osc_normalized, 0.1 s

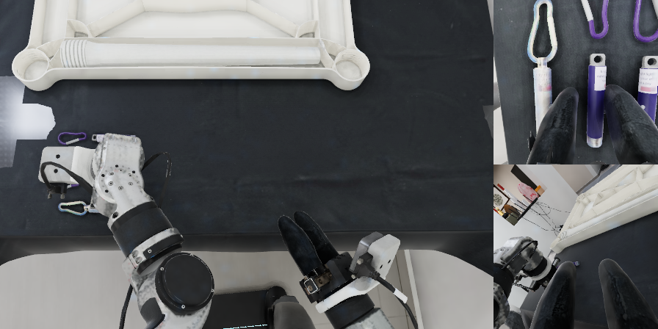R 219 -88 166, 90 41 -11, 25 -72 -65, 18. L 328 182 13, 4 35 -93, 99 -14 -1, 22. Camera 149 -8 719, 26 -5 -96, -11 -99 3

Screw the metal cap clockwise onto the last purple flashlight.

[0.000, 0.000, 0.000, 0.000, 0.000, 0.000, 0.52, 0.000, -0.012, 0.036, 0.000, 0.000, 0.000, 0.44]
